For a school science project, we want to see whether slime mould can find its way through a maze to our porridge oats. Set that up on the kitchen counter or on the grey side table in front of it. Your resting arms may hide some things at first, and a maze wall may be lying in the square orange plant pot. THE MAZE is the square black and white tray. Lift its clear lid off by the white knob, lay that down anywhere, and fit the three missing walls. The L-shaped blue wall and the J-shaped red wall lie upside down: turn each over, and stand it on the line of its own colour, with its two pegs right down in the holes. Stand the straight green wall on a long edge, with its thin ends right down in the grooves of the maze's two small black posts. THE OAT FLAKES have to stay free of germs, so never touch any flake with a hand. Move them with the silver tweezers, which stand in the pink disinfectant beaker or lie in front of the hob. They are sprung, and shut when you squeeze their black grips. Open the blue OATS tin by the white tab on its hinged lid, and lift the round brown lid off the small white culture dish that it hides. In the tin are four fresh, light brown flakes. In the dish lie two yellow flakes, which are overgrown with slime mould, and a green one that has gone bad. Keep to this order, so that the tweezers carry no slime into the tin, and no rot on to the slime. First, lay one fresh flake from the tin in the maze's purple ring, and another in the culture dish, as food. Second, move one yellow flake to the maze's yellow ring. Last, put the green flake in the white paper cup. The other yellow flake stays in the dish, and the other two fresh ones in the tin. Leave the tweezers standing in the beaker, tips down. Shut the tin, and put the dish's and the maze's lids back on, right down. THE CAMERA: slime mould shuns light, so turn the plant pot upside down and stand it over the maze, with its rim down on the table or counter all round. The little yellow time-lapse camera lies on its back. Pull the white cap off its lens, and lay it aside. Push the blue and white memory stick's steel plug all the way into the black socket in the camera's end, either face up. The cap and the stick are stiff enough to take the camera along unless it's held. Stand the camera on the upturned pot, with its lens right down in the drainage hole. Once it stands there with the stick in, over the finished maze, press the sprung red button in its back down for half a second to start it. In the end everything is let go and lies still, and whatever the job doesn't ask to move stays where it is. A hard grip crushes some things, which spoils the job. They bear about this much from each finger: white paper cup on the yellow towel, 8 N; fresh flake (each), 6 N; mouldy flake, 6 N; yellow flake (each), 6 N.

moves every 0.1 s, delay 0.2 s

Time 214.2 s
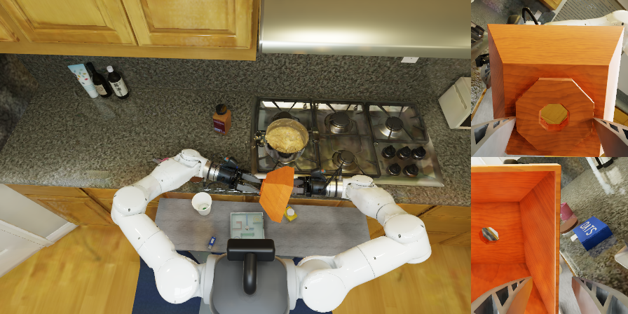C559 R549759376402515514520558579030e623697304 L525746366595506470479443421064e412707331

R510499499 L496499500
R519498497 L493499501
R526497498 L490500503
R526496498 L489500504
R516504498498502493500 L491500499504501508490
R506512497497503486500 L494501493507502515490
R499512495497502484500e505490477 L496496490509502516490e491478487
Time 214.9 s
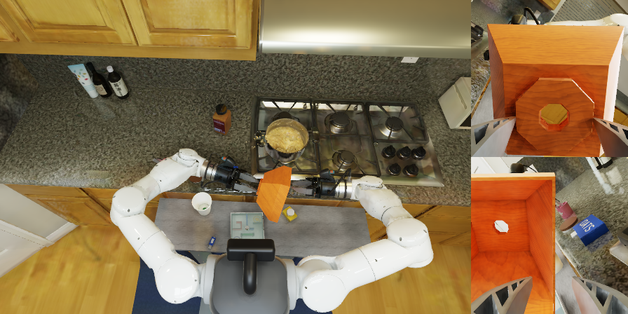C559 R558758374403517514522559578030e624697301 L522747366595508469479442421064e411706330

R498512494496502483500e503489480 L496498489509503516490e493480488
R498511495496502484500 L496497489509503516490
R498511494496501484500 L496498489509503517490
R499513494496501483500 L495502489509503517490
R498513493496502482500 L495504488509504516490
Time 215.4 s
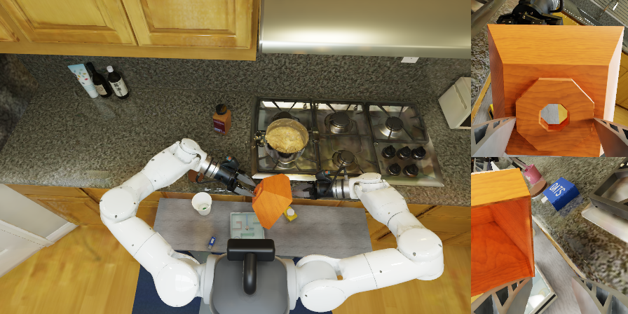C559 R559766372413546516542555572030e625691293 L519747362586540468492450414064e409696325

R498513493496502482500 L496506487509504516490
R498513492496501483500 L496508487509503517490
R499514493496501483500 L495509486509503517490
R499513493496501483500 L495510486509504517490e508483497
R498512493496501483500 L495511487509504517490e511481498
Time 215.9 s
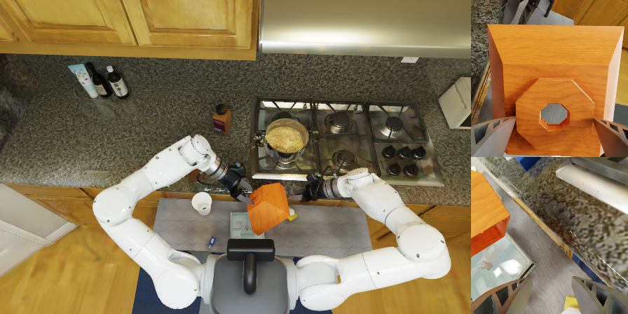C559 R559774369432572514561544566030e620679292 L517751356568568473501462407064e411685322

R498513494496501483500 L496510487509504517490
R498514493496501482500 L495511487509503517490
R498514493495501482500 L495512487508503517490
R497513492495501483500 L495514488508504517490e529467496
R498514493496501483500 L496515489509504517490e535464494
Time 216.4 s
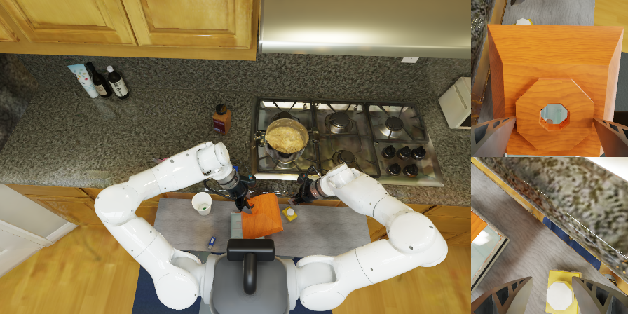C559 R559781367458590510575528560030e611668298 L514758349542589482505477403064e418674321

R498513493496500484500 L493515492509503517490
R499511493496500486500e466485521 L494513493507503514490
R499509495497500488500e468487518 L497510495505503510490
R500505497499499493500 L498506497503501506490e524479488
R499504498499499495500 L498505498503501505490e526476484
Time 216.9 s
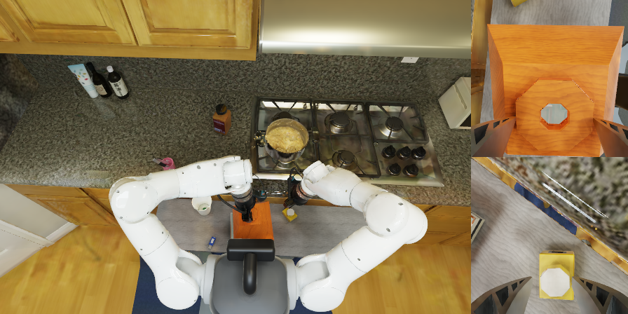C559 R559787364483599504582511556030e597661307 L511765344516598492504492400064e432662320

R500505498498501494500 L494505501504501506490
R500505498498501493500 L496506499504501506490
R500505499499500494500 L497506498504501506490e527484487
R500505499499500494500 L498506497503501507490e533481483
R500504499499500495500e477495508 L496504501503500506490
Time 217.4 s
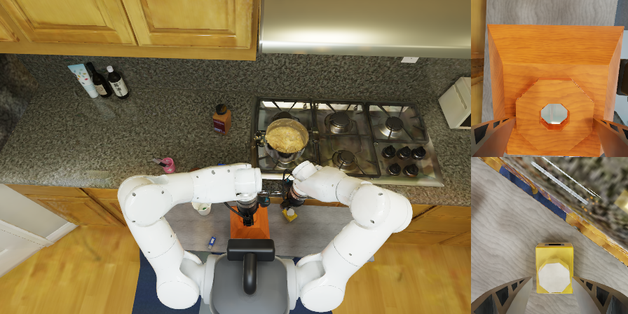C559 R559790362494600501583504555030e588658312 L511768342506600497503497400064e442655316

R500501500499500497500e484495504 L498502502502500503490
L500500503e506496494
L500499502e504497495
L499499503
L500499502
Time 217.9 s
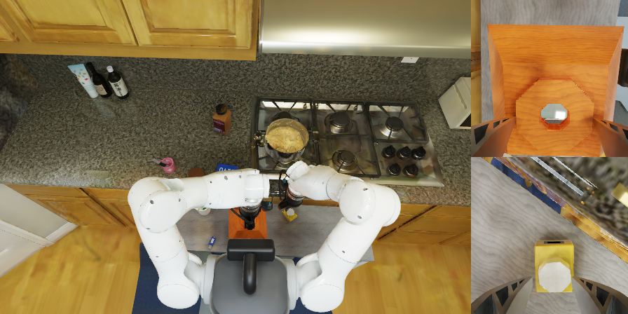C559 R558791362499600500584501555030e582657315 L510770341499600499502499400064e452650312

L500499502
L500499502
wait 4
L501503501
L502505502499500500490
L502507502498500501490e520496495
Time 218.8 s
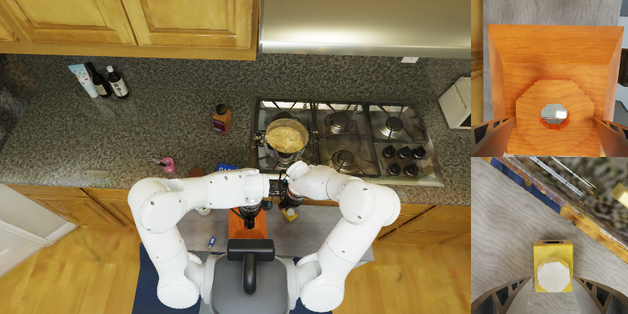C559 R558791362500600500584500555030e582657315 L510769342500600500502500400064e453650311

L502508501e526494491
L499507504500500502490
L500507503499500502490
L502508501e520500499
L502508501498500502490e522499497
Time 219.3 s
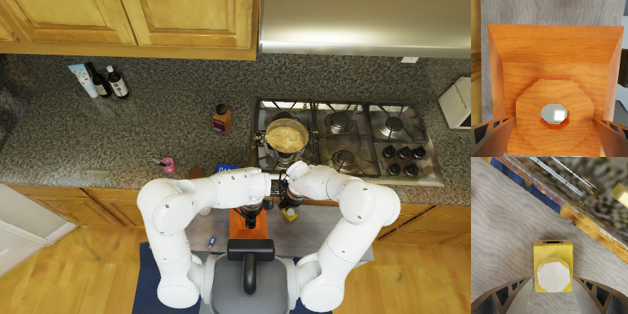C559 R558791362500600500584500555030e582657315 L511772343498600498502498400064e459649310

L500506503
L501507503
L500508500
L499506499e511499497
L497504496e510497493
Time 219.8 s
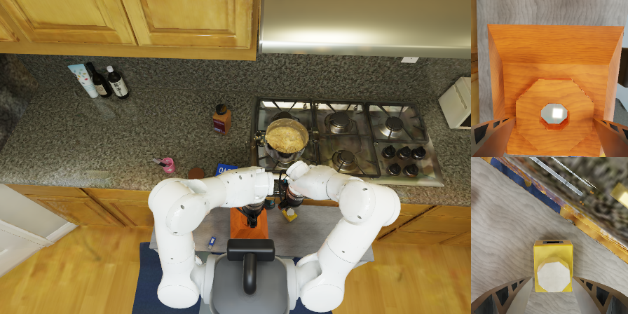C559 R558791362500600500584500555030e582657315 L512776344497600496502497400064e466649310

L493502495
L494501494
L496501496
L498502497501500499490
L498503498502500498490
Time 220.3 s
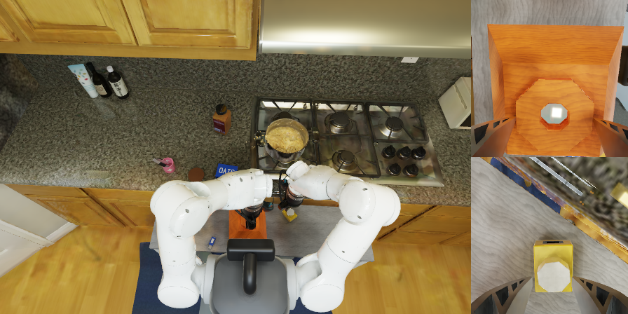C559 R558791362500600500584500555030e582657315 L511777342496600496502496400064e467648308

L497503497
L497503497501500499490
L498503497502500498490
L499505498
L499507499
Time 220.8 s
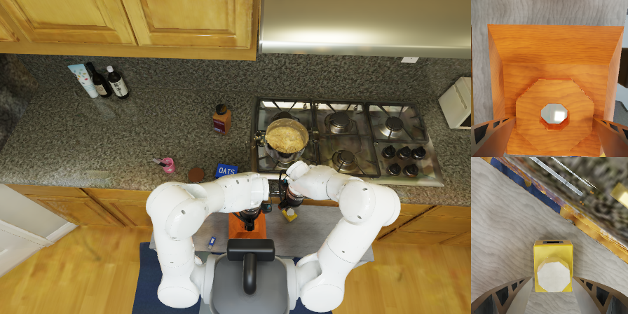C559 R558791362500600500584500555030e582657315 L510778341499600499502499400064e465647307

L499507499
L499507499
L500508499
L500508499
L500508499
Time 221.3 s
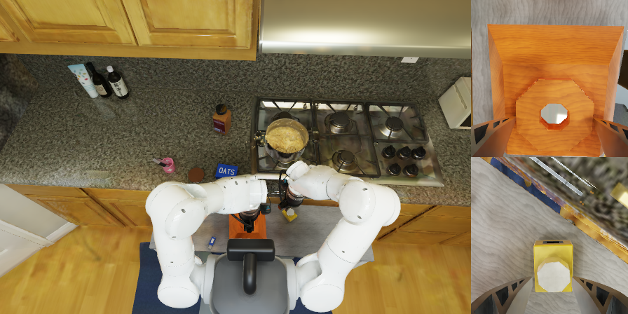C559 R558791362500600500584500555030e582657315 L510781342500600500502500400064e465648307

L499508499
L499507499
L499505499
L499505499
L499504499
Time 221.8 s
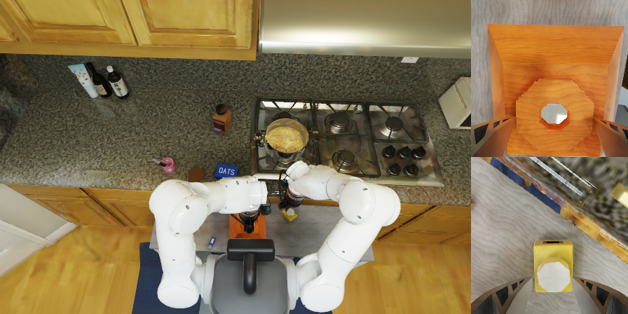C559 R558791362500600500584500555030e582657315 L510783342500600500502500400064e466649309

L499504498
L500503498
L499503498
L499502498
L499502498
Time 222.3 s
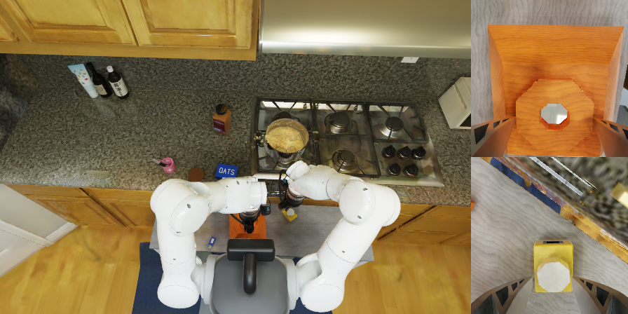C559 R558791362500600500584500555030e582657315 L510784342500600500502500400064e467649309

L499502498
L499502498
L500500500
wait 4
R500500500500500500533 L500500500500500500521
R500500500500500500533 L500500500500500500521
R500500500500500500521 L500500500500500500518
hold
hold
hold
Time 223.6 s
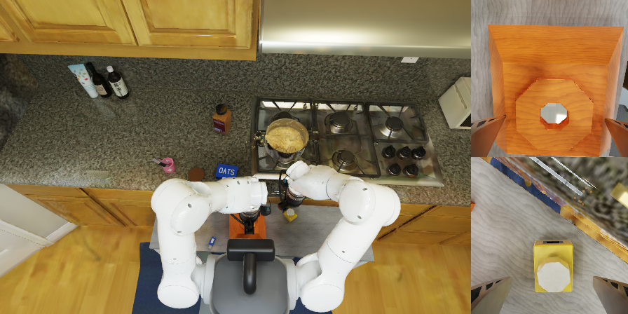C559 R558791362500600500584500555063e582657315 L510784342500600500502500400083e467649309

hold
R504505495 L500489500
R508509490 L500478500
R510512486 L501478507499495492500
R509512486500499500500 L501485511497491486500
R505517491 L496490510496490485500
R501519495 L497493507496492487500e462507506
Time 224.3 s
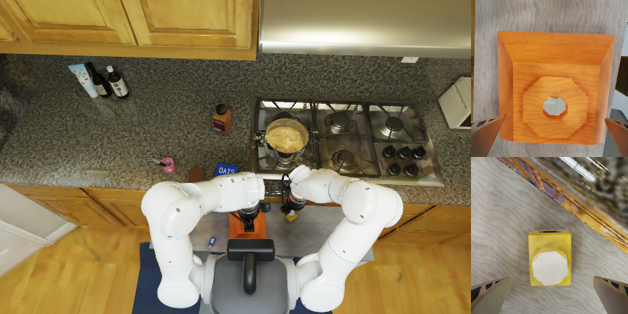C559 R562795359500600501583499555063e584658316 L511777344510600498507497400083e459648307

R500518498 L497495506496493490500e468507505
R500510500 L499497503497496494500
R500508500 L499497503498497495500
R499508501 L500496504499496495500
R499509500 L499497504498496495500
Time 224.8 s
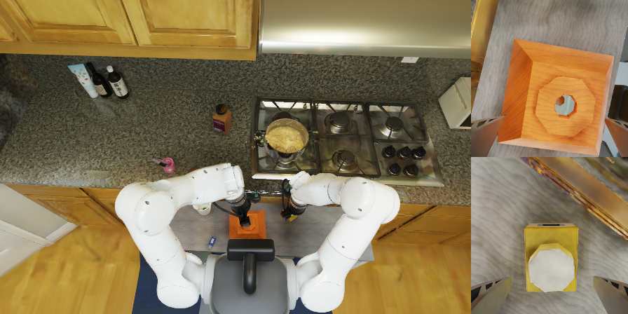C559 R563801357500600500583500555063e584661319 L510775346524597494515490402083e446650309

R499508501 L500497503498497495500
R499508501 L500497503499497495500
R499507501 L500497504499497495500
R499507501 L499497503499497496500
R499504501 L499498502499498498500
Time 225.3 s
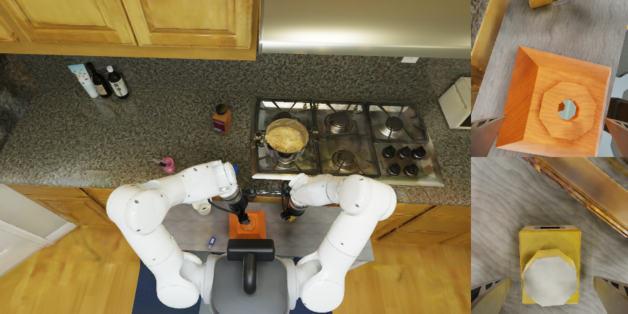C559 R563805357500600500583500555063e584663322 L510773348533594493520486403083e441651309

hold
R498499501
R498499501
hold
hold
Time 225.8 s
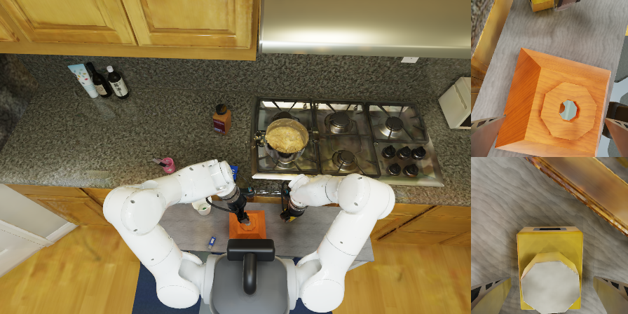C559 R563807357500600500583500555063e584664323 L509773348535593493521484404083e438652309

hold
R500500500500500500460 L501500500500500499480
R500500500500500500460 L500500500500500499480
R500500500500500500460 L500501500500500500488
R500500500500500500460
R500500500500500500460
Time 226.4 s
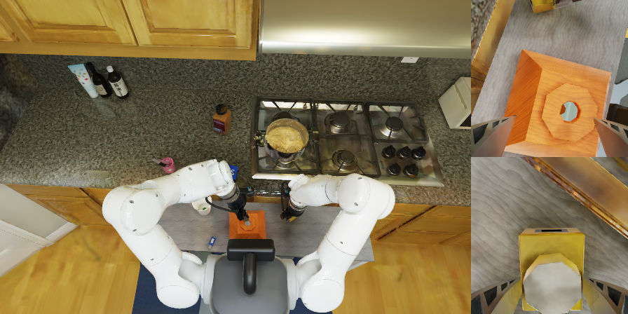C559 R563807357500600500583500555044e584664323 L509772348536593493522484404064e438652309

R500500500500500500460
hold
R500493500 L500499501500499498500
R500485500 L499498502499498497500
R500481500 L499497503498497496500
R500481499 L499497503498497496500
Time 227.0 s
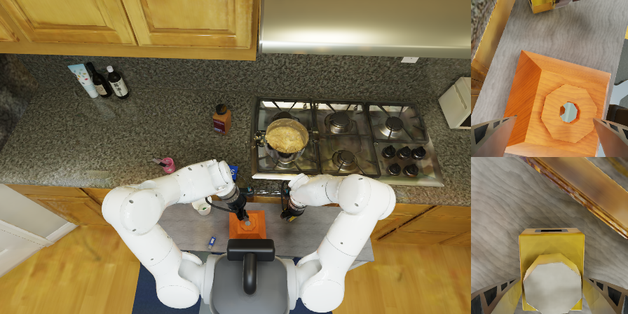C559 R562805357500600500583500556044e585663321 L510772348537593493522484404064e437652309

R493481496500502508490 L499497504499497495500
R486480493500503516490 L499497504499497495500
R484479492500503519490 L499497502498497496500
R483479493500503519490 L499497502498497496500
R483479494500504519490 L499494507497494491500
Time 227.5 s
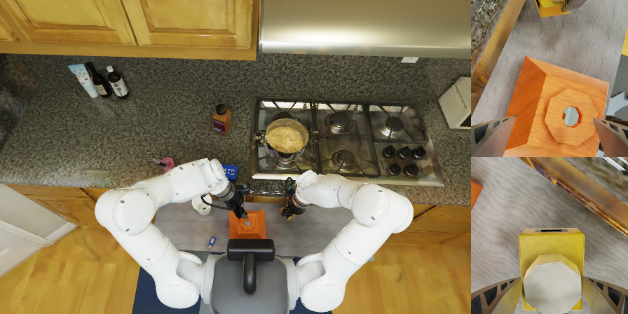C559 R558795356486599500583511555044e592660311 L509771350544589492525479405064e432655309

R483479495500504519490 L498490510496491485500
R482479497500503519490 L497489512495489483500
R482479499500503519490 L496490511494489484500
R482478503500503519490 L496490512494489484500
R482478505500503519490 L496490512494489484500e467527494
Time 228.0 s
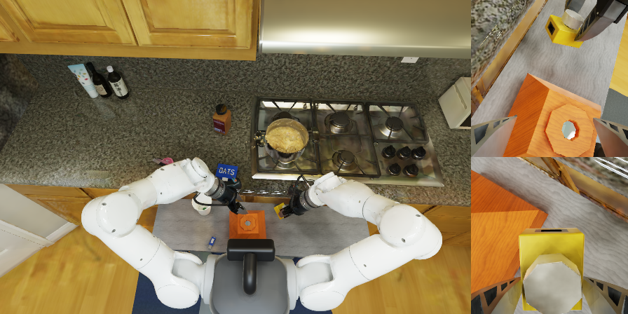C559 R548783353451587502576541551044e607665298 L509766354565576494532465412064e419662307

R482478506500504519490 L496490512494489484500e468528493
R481478507500504519490 L497490511495489483500
R481477508500503519490 L497489512495489483500
R481477509500503519490 L496490511494489484500
R481478511500503519490 L496490512494489484500
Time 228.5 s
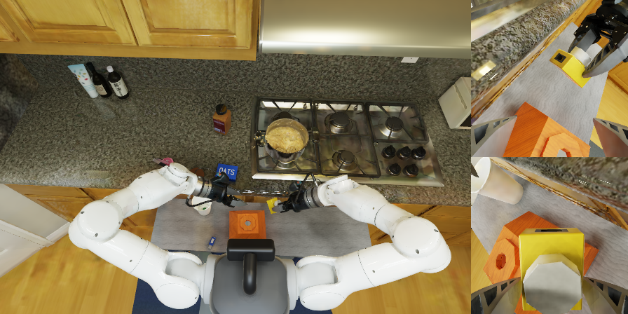C559 R538771356425566505560564548044e616674294 L508760360585553502535447422064e405675304

R480478512500503520490 L496490511494489484500
R481479513500503520490 L496490511494489484500
R481480513500503519490 L496490511495490484500
R482480515500503519490 L496490511495490483500
R483481516499502519490 L496490512494489483500e487529491
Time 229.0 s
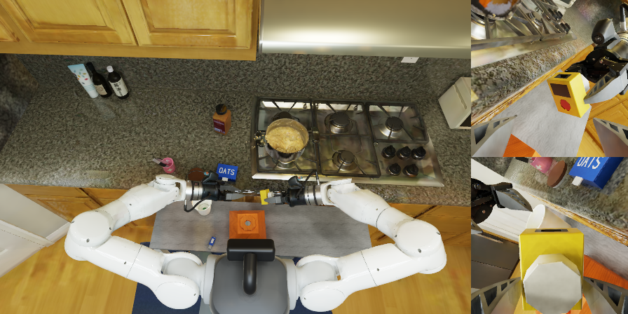C559 R528761361409541509540579546044e621684296 L507755365594531514532432434064e398685301

R484483518499502519490 L496491511494489484500e488528491
R484484519500503519490 L496490511495490484500
R486487518500503517490 L497490509495491485500
R489491515500502514490 L497493508496492487500
R491493512500501511490 L499494505497494490500
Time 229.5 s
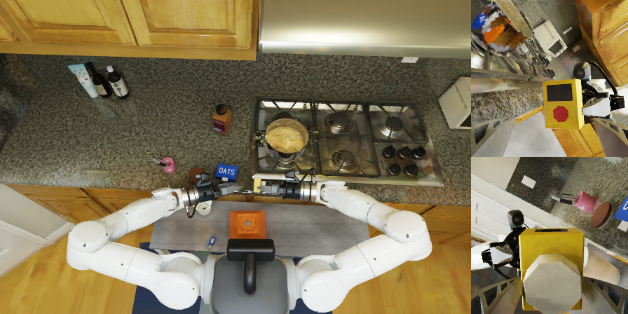C559 R520751369401508514513588545044e621693306 L505749372595505530521419446064e393697298

R495496507499500506490 L500497502498497495500
R496497506500500505490 L499496502498497495500
R496495507500501506490 L498495504498496494500
R495496507500501505490 L499496503498497495500
R496496506500501505490 L500496502499498495500
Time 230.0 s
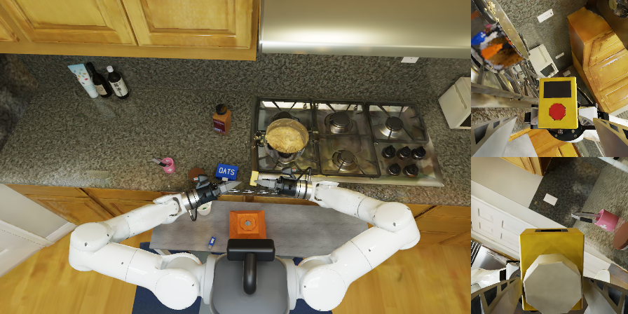C559 R516748374401492515500589545044e618698314 L504747374592494538515414452064e392701298

R496496506500500505490 L499496502499498495500
R497497505500500505490 L499498502499498496500
R497497506500501505490 L499497503499497496500
R498498504500501503490 L500498501499498498500
hold
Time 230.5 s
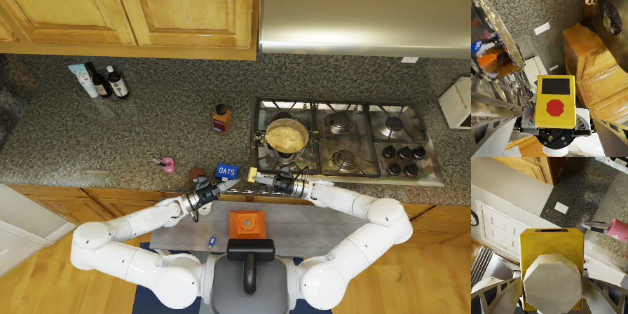C559 R514746377403483516492589545044e616701318 L503745376589488543510412454064e392703299

hold
hold
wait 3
L510499506
L518497510501501500500
L520497509
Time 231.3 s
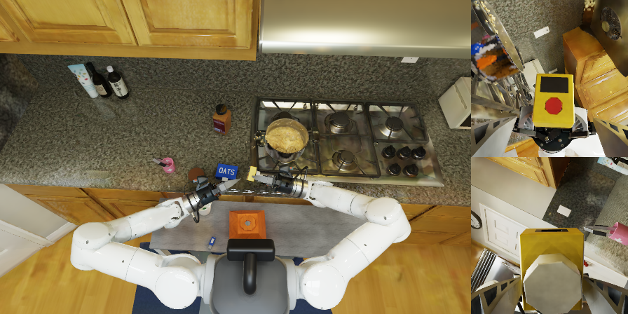C559 R514745378403482517491589545044e615702319 L504745376589487544509411455064e392703300

L515497508501502500500
L509498505
L508498505
L508499505
L508499504
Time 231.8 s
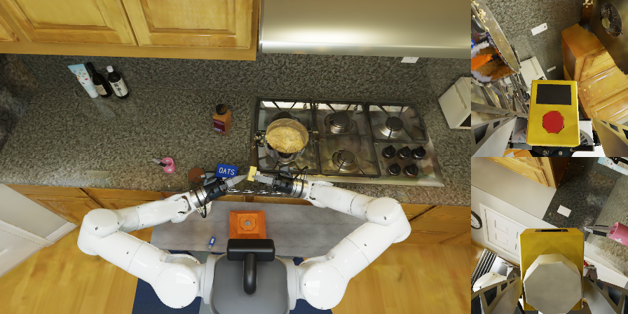C559 R514745378403482517491589545044e615702319 L511744380590486542508411454064e397701310

L504500503
L504500503
L505499504
L507499504
L506499504
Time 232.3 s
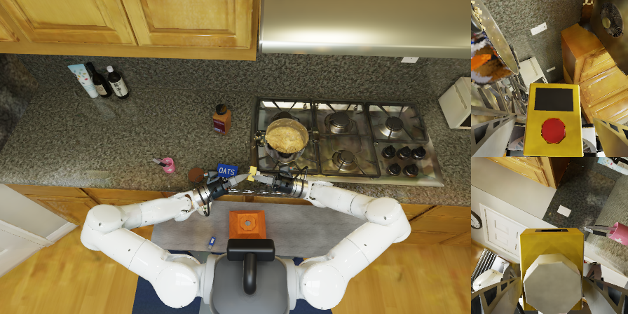C559 R514745378403482517491589545044e615702319 L514743381590486542508412454064e398700312

L503500502e500504501
Le499504499
hold
hold
hold
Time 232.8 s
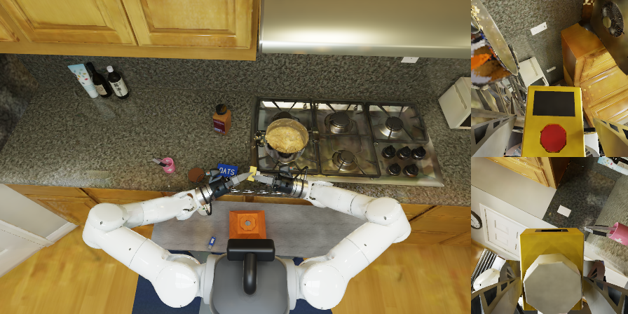C559 R514745378403482517491589545044e615702319 L516743382590486542508412454064e399701313

L500500501500499500460
L500500501500500500460
L500500500500500500460
L500500500500500500460
L500500500500500500460
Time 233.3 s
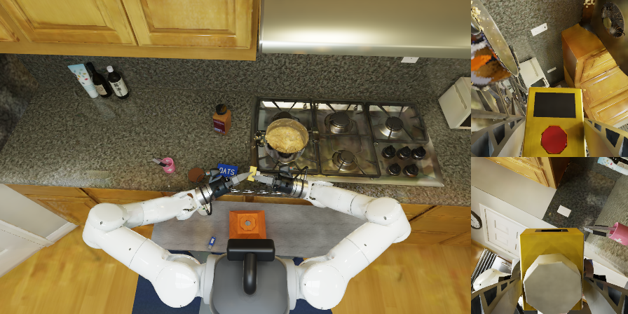C559 R514745378403482517491589545044e615702319 L516743382590486542508412454044e399701313

L500500500500500500460
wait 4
R500500499500500500514
R500500499500500500514
R500500500500500500512
hold
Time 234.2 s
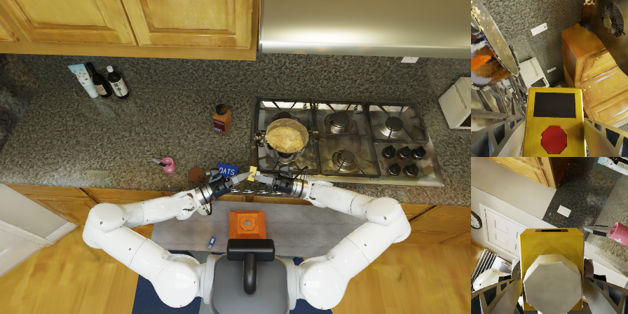C559 R514745378403482517491589545049e615702319 L516743382590486542508412454044e399701314

hold
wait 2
R504500501
R508500503
R510500504
R506501503
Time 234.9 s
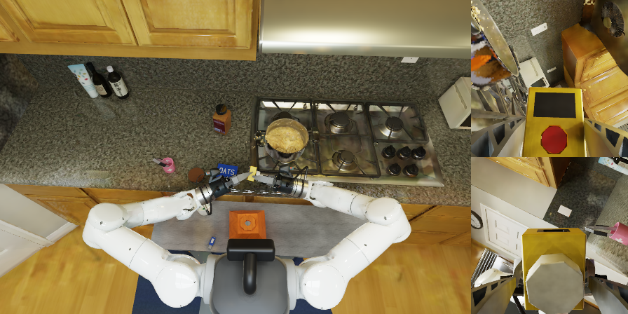C559 R515745378403481516491589545056e615702319 L516743382590486542508412454044e399701314

R505501502
R507500502
R508501503
R508501503e505505495
R505501502e505505495
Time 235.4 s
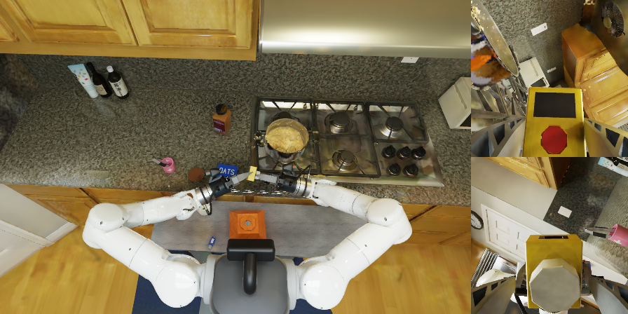C559 R518745379403481517491589546056e616702318 L516743382590486542508412454044e399701314

R503500502
hold
hold
hold
R500501500499500500460
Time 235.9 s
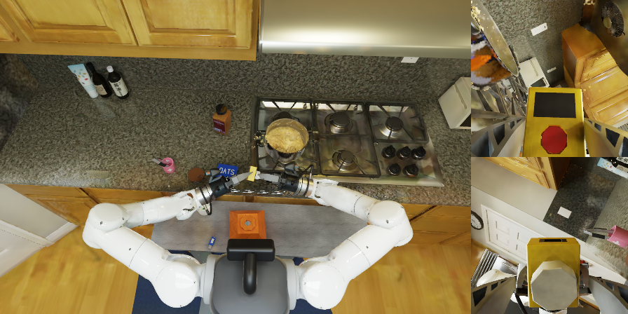C559 R519745380403481517491589546056e617703317 L516743382590486542508412454044e399701314

R500500500499500500460
R500500500500500500460
R500500500500500500468
R500499500500500500468
R500499500500500500468
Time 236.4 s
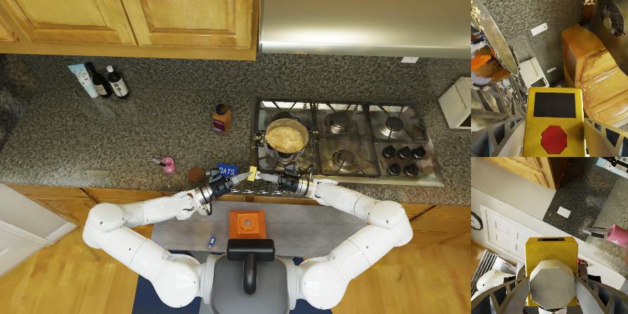C559 R519745380403482517491589545033e617703317 L516743382590486542508412454044e399701314

R504501499
R507502499
R510502499
R511503499
R520505498502498496490
R528508497504495493490
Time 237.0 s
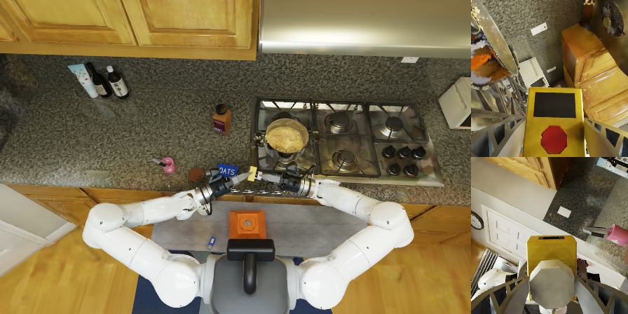C559 R522745379403482517491589545033e618703316 L516743382590486542508412454044e399701313

R519506502507494490490e502499497 L491503501505503505490
R503505504509492487490e497495503 L483505502510507511490
R495500505511491487490 L476505507512507513490
R494501505511490486490 L476504507513507513490
R494502505510490486490 L477506506512507513490
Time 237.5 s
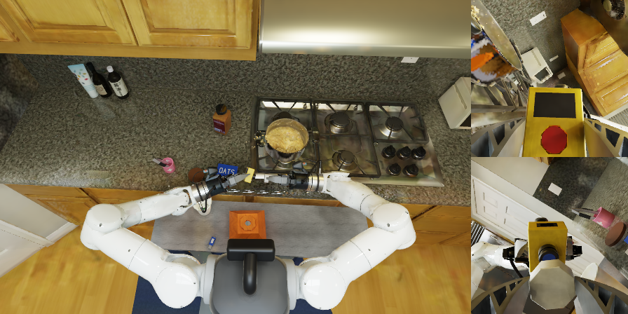C559 R528749378400499503501583555033e617701316 L511745382594493533514419444044e398699312

R494502505510490486490 L477505506512507513490
R494504505510490485490 L478505506512508513490e500495497
R494505505510490485490e487489510 L478505506512508513490e500496498
R493505505510490486490e487490510 L477503507513507513490
R492505506510491487490 L477504506512507513490
